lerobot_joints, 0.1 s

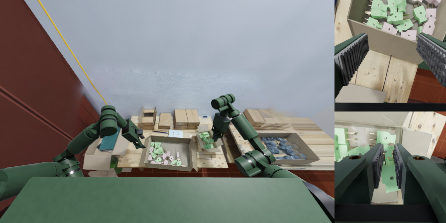R joints 142 -94 62 60 23 -119 -76, 484 -355 132, -19 -5 -98, -95 -23 20, 14. L joints -114 -86 145 -115 -29 108 9, 429 158 188, 6 -25 -97, -97 -23 0, 61. Torso joints 100. Base. Camera 114 -1 850, 66 0 -75, 0 -100 0
{"right_j1.pos": 141.6, "right_j2.pos": -93.7, "right_j3.pos": 62.4, "right_j4.pos": 59.8, "right_j5.pos": 23.1, "right_j6.pos": -118.7, "right_j7.pos": -75.6, "right_grip.pos": 16, "left_j1.pos": -113.8, "left_j2.pos": -86.0, "left_j3.pos": 145.1, "left_j4.pos": -114.5, "left_j5.pos": -28.6, "left_j6.pos": 107.9, "left_j7.pos": 8.6, "left_grip.pos": 71, "t1.pos": 99.7, "forward.pos": 0.0, "left.pos": 0.0, "turn_left.pos": 0.0}

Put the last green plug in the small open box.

{"right_j1.pos": 142.0, "right_j2.pos": -93.1, "right_j3.pos": 63.5, "right_j4.pos": 59.0, "right_j5.pos": 22.9, "right_j6.pos": -118.4, "right_j7.pos": -74.1, "right_grip.pos": 0, "left_j1.pos": -113.8, "left_j2.pos": -86.0, "left_j3.pos": 145.1, "left_j4.pos": -114.5, "left_j5.pos": -28.6, "left_j6.pos": 107.9, "left_j7.pos": 8.6, "left_grip.pos": 71, "t1.pos": 99.7, "forward.pos": 0.0, "left.pos": 0.0, "turn_left.pos": 0.0}
